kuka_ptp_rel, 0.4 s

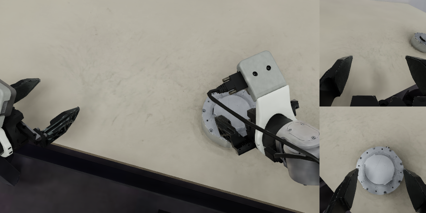R joints -36 -37 23 -16 77 68 -31, 328 -59 68, 60 39 -70, 53 -85 -2, 71. L joints 0 39 19 -6 -31 32 -48, 309 218 88, 77 -56 -30, -54 -83 16, 82. Camera 54 32 681, 40 4 -92, 11 -99 0

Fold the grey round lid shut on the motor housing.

R: PTP_REL {A1 1.42, A2 -2.46, A3 2.82, A4 -0.26, A5 -5.98, A6 -4.31, A7 8.29}
R: GRIP(71.6)
